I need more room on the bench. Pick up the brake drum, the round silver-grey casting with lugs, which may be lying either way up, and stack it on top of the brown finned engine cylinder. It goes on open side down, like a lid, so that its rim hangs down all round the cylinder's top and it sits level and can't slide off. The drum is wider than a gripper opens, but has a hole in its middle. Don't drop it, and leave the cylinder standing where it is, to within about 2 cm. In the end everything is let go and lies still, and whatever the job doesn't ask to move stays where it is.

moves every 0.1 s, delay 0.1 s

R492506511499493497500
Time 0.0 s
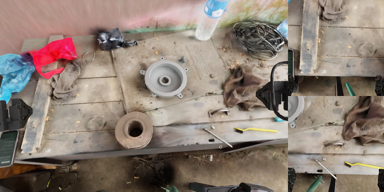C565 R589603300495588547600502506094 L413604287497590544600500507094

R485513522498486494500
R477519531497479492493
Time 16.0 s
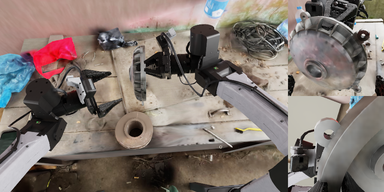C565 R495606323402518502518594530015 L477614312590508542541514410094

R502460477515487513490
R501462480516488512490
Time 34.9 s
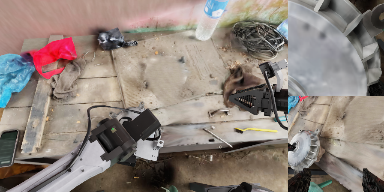C565 R566612303430561538571553547061 L488648274504599515478516404079

L501503502
L500503501
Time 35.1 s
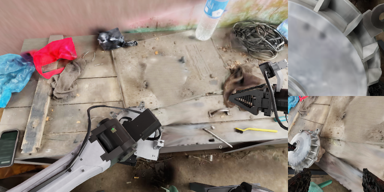C565 R566612303430561538571553547061 L488648274504599516478516404079

L500502500
L500502500
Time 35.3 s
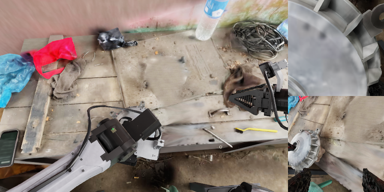C565 R566612303430561538571553547061 L489648275504599516478517404079

L500502500
L500502500
L500502500
L500502500
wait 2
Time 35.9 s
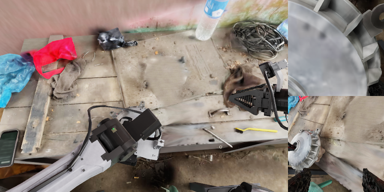C565 R566612303430561538571553547061 L489649275504599516478516404079

hold
hold
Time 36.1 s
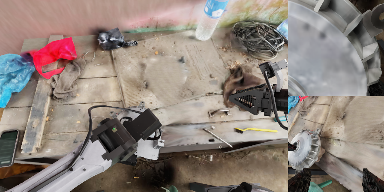C565 R566612303430561538571553547061 L489649275504599516478516404079

L500500500500500500516
L500500499500500500516
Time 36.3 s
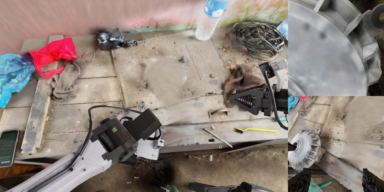C565 R566612303430561538571553547061 L488649275504599516478516404079

L500500499500500500514
L497501494497500500500
